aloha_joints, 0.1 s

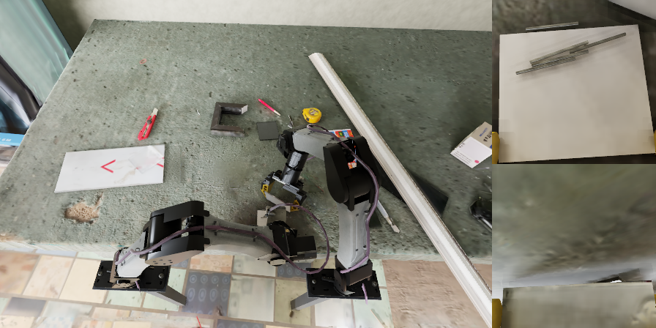R joints 23 123 84 -76 -26 50, 245 -130 27, -53 25 -81, -52 -85 8, 90. L joints -83 125 86 -44 -35 -78, 142 -101 13, 58 -3 -82, -6 -100 0, 90. Camera -125 -12 835, 53 0 -84, 3 -100 2
[-1.455, 2.181, 1.497, -0.763, -0.608, -1.355, 0.96, 0.393, 2.149, 1.468, -1.335, -0.447, 0.866, 0.95]

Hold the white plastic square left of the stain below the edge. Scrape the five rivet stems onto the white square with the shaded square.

[-1.454, 2.185, 1.494, -0.764, -0.592, -1.354, 0.80, 0.359, 2.073, 1.431, -1.274, -0.496, 0.968, 0.80]
